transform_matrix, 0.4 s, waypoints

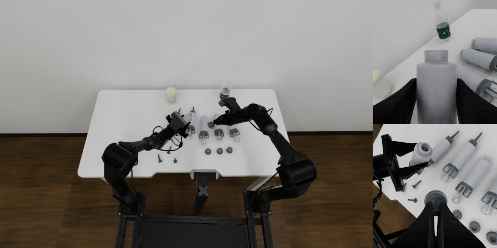R 312 -103 268, 25 58 -78, 49 -76 -41, 5. L 378 44 176, 72 -58 -38, -68 -68 -25, 43. Camera -164 45 1079, 50 -1 -87, -1 -100 0
right matrix: 0.833 0.495 0.246 0.312 0.282 -0.764 0.580 -0.103 0.475 -0.414 -0.777 0.268; gripper: 0.005
left matrix: 0.114 -0.684 0.720 0.378 -0.440 -0.685 -0.581 0.044 0.891 -0.251 -0.379 0.176; gripper: 0.043

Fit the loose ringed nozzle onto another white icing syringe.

right matrix: 0.828 0.495 0.265 0.339 0.249 -0.747 0.616 -0.092 0.503 -0.444 -0.742 0.290; gripper: 0.000
left matrix: -0.090 -0.743 0.663 0.357 -0.345 -0.602 -0.720 0.005 0.935 -0.293 -0.202 0.190; gripper: 0.031
